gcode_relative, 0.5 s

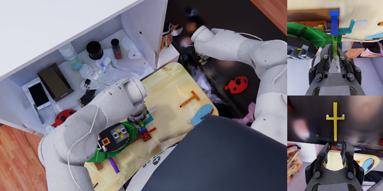R 414 -518 51, 3 -25 -97, -99 -14 0, 37. L 301 -60 144, -25 1 -97, -5 -100 0, 11. Camera 131 39 1150, 25 -17 -95, -57 -82 0

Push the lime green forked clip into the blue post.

T1 G91 G1 X0.0 Y0.0 Z0.0 A0.0 B0.0 C0.0 S36.2
T2 G91 G1 X0.0 Y-0.1 Z-12.5 A0.0 B0.0 C0.0 S0.0
